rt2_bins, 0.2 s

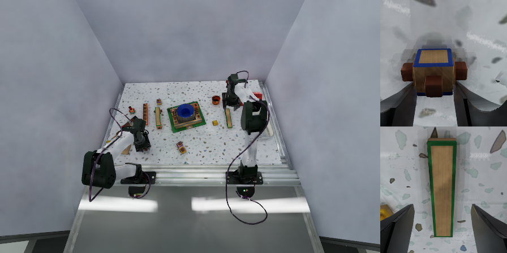R 438 -262 72, 26 1 -97, 3 -100 0, 57. L 176 286 25, 24 12 -96, 38 -92 -2, 35. Camera -208 -47 932, 51 5 -86, 1 -100 -5

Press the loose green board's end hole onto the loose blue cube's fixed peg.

0 128 128 128 128 128 128 85 138 114 153 129 129 114 255
